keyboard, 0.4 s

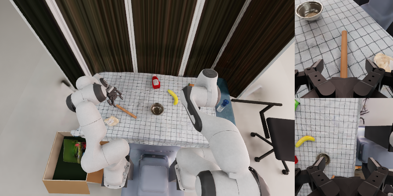R 281 938 477, -1 100 -1, -5 -1 -100, 85. L -272 1311 700, 55 76 -36, -55 0 -83, 85. Camera 1440, -1 87 50, 100 1 0

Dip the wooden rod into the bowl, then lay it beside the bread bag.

-
